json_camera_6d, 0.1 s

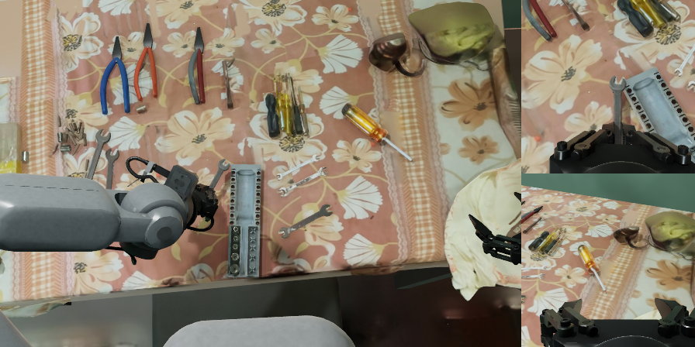R 394 55 1003, -35 -53 77, 90 -42 12, 89. L -98 31 1136, 20 -15 97, 88 46 -12, 10. Camera 1167, 0 -25 -97
{"right": {"position": [0.394, 0.055, 1.003], "rotation": [-0.259, -0.738, -0.623, 0.902, -0.416, 0.118], "gripper": 0.089}, "left": {"position": [-0.098, 0.031, 1.136], "rotation": [0.425, -0.878, -0.222, 0.882, 0.456, -0.116], "gripper": 0.010}}

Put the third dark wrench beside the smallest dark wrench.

{"right": {"position": [0.394, 0.055, 1.003], "rotation": [-0.259, -0.738, -0.623, 0.902, -0.416, 0.118], "gripper": 0.089}, "left": {"position": [-0.066, 0.032, 1.136], "rotation": [0.510, -0.828, -0.235, 0.825, 0.548, -0.142], "gripper": 0.000}}
